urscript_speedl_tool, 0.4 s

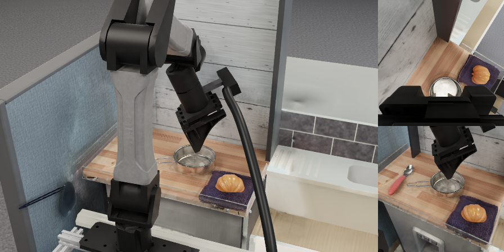R 12 595 982, 39 92 8, 20 1 -98, 32. Camera 647, 0 49 87, 100 0 0

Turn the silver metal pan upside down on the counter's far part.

speedl(in_tool([-0.209, -0.001, -0.086, 0.01, 0.03, -0.01]), a=5)
rq_move(145)
